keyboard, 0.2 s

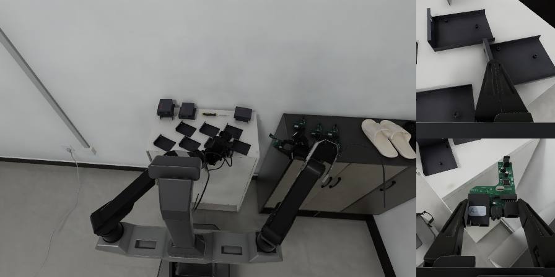R 365 862 606, -64 41 65, 71 0 70, 58. L 120 899 641, 56 41 72, 79 0 -61, 0. Camera 934, 0 80 60, 100 0 0

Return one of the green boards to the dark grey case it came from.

R> a57 f3 w2 k1 q9 x14 L> r1
